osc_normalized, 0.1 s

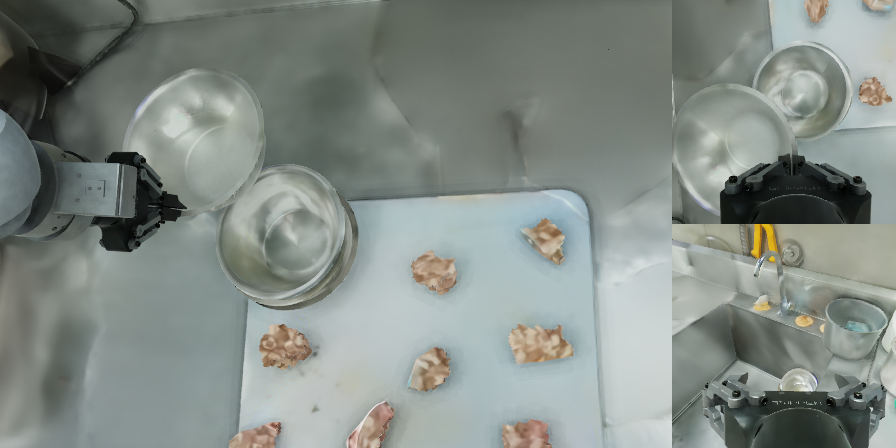R 309 -591 240, 72 38 -57, 48 -88 2, 102. L 408 433 190, 27 -2 -96, -96 5 -27, 2. Camera 153 11 873, 31 33 -89, 10 -95 -31

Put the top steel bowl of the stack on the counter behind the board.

[0.000, 0.000, 0.000, 0.000, 0.000, 0.000, -1.00, 0.118, 0.129, -0.005, 0.004, 0.013, 0.008, 1.00]
